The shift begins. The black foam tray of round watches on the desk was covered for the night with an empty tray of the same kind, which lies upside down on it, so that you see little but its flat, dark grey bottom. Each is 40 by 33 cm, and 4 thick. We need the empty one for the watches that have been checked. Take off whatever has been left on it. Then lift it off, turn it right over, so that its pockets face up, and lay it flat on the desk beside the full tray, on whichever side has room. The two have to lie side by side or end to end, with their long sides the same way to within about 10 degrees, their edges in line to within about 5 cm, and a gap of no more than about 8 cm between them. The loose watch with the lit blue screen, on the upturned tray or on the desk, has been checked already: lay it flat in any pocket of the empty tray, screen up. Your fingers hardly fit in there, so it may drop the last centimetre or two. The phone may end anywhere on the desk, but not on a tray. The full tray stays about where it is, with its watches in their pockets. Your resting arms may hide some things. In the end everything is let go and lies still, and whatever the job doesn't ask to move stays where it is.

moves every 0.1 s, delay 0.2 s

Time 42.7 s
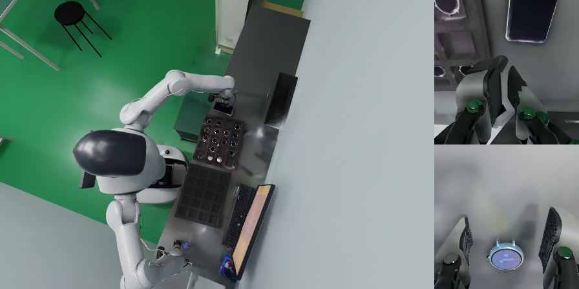C577 R430842148482598502507499600065e423703160 L517803399500600500525500597000e450701380

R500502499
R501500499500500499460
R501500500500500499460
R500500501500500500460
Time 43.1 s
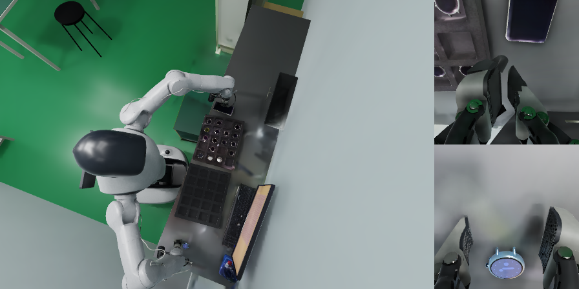C577 R430844148482598502507500600060e423706159 L517803399500600500525500597000e450701380

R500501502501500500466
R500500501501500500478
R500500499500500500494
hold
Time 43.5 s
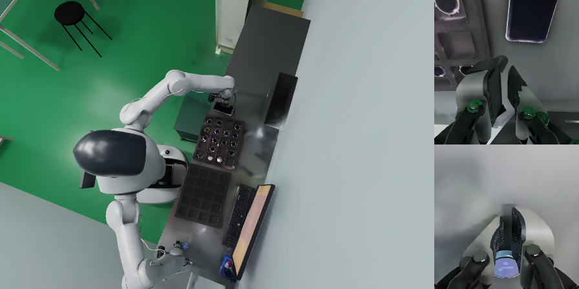C577 R430844148482598502506499600003e423705159 L517803399500600500525500597000e450701380

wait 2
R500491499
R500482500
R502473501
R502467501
